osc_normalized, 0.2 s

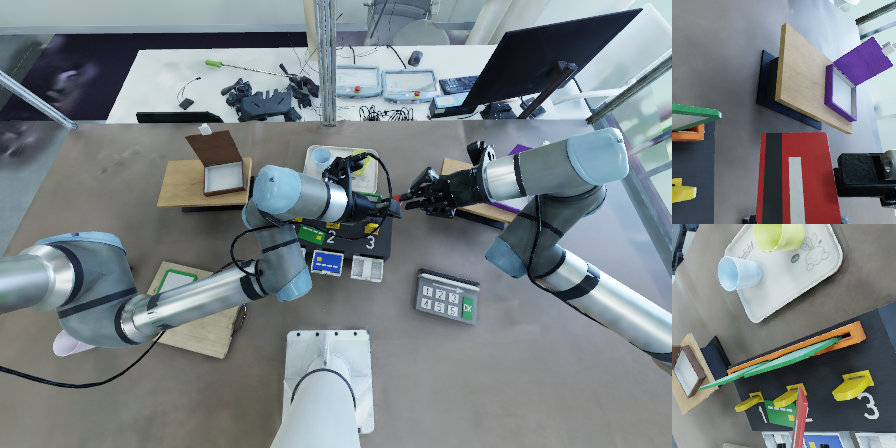R 433 -209 314, 16 65 -74, -47 -61 -64, 26. L 406 -165 291, 12 -75 -65, -16 -66 74, 54. Camera 192 -36 802, 35 0 -94, -1 -100 -1

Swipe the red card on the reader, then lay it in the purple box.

[0.004, 0.026, -0.028, 0.000, 0.000, 0.000, 0.41, 0.000, 0.000, 0.000, 0.000, 0.000, 0.000, 0.67]
